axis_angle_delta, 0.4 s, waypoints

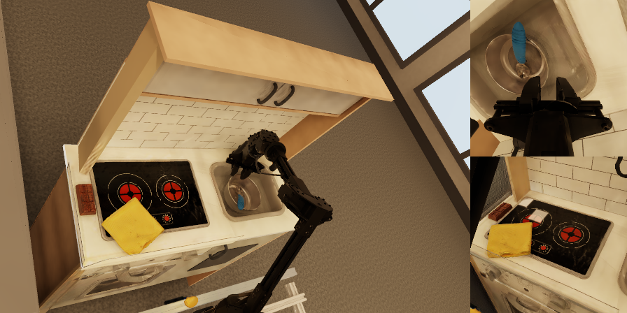R 359 -205 55, -7 -16 -98, 48 86 -18, 22. Camera 1 500 790, 37 -65 -67, -32 -76 56

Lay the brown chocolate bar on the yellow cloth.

position: -0.6 6.7 -0.2; rotation: 0.46 0.05 0.89 4.5; gripper: 2.2
